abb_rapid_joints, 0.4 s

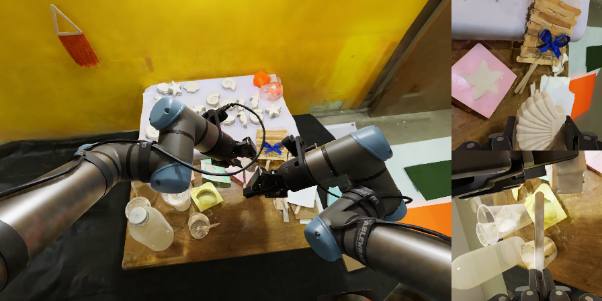R joints -62 -89 -145 -6 134 52, 335 -51 164, 0 77 -64, -21 -63 -75, 8. L joints -97 -100 -121 -45 51 -8, 444 -68 133, -1 -64 -77, 0 -77 64, 48. Camera 128 33 732, 52 -6 -85, -11 -99 0
T_ROB_R: MoveAbsJ [-61.7,-89.3,-144.8,-6.5,134.2,51.6], vmax, fine, tool0;
T_ROB_R: g_MoveTo 7.9;
T_ROB_L: MoveAbsJ [-96.8,-100.5,-121.3,-45.0,50.9,-7.6], vmax, fine, tool0;
T_ROB_L: g_MoveTo 47.5;

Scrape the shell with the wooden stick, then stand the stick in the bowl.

T_ROB_R: MoveAbsJ [-62.0,-89.5,-144.9,-6.4,134.3,51.2], vmax, fine, tool0;
T_ROB_R: g_MoveTo 8.0;
T_ROB_L: MoveAbsJ [-97.2,-98.8,-123.3,-44.2,51.0,-8.0], vmax, fine, tool0;
T_ROB_L: g_MoveTo 8.2;
